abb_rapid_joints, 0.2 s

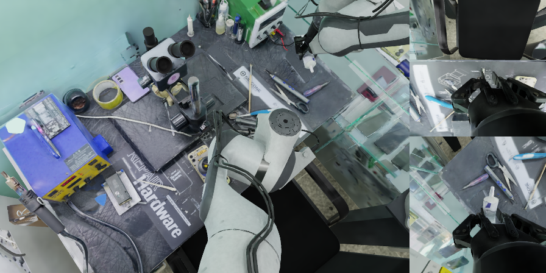R joints 8 24 -7 -117 3 140 28, 598 -458 90, 0 0 -100, 49 87 0, 40. L joints -55 49 -1 -83 1 132 -65, 398 -115 24, -2 2 -100, -12 99 2, 28. Camera 305 140 937, 27 -17 -95, -54 -84 0
T_ROB_R: MoveAbsJ [7.9,24.0,-6.6,-116.8,2.8,140.4,28.1], vmax, fine, tool0;
T_ROB_R: g_MoveTo 39.8;
T_ROB_L: MoveAbsJ [-55.3,49.2,-1.1,-83.2,1.0,131.7,-64.7], vmax, fine, tool0;
T_ROB_L: g_MoveTo 27.8;

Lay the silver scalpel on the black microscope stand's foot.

T_ROB_R: g_MoveTo 0.4;
T_ROB_L: MoveAbsJ [-55.0,51.4,-1.4,-81.2,1.0,133.2,-63.5], vmax, fine, tool0;
T_ROB_L: g_MoveTo 28.4;
